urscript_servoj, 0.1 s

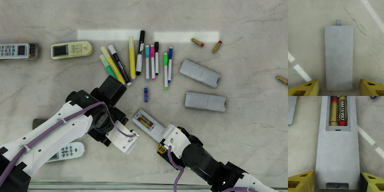R joints 55 83 13 29 3 3, 186 -59 14, 47 58 -67, 77 -64 0, 44. L joints -36 104 58 -45 16 91, 211 92 13, -18 -22 -96, -79 61 1, 40. Camera 151 -1 847, 20 1 -98, 0 -100 -1
servoj([0.9625, 1.4555, 0.2215, 0.5086, 0.0490, 0.0610]) # right
rq_move(134) # right
servoj([-0.6325, 1.8099, 1.0200, -0.7824, 0.2830, 1.5960]) # left
rq_move(145) # left

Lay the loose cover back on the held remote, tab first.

rq_move(162) # right
servoj([-0.6335, 1.8096, 1.0200, -0.7823, 0.2814, 1.5936]) # left
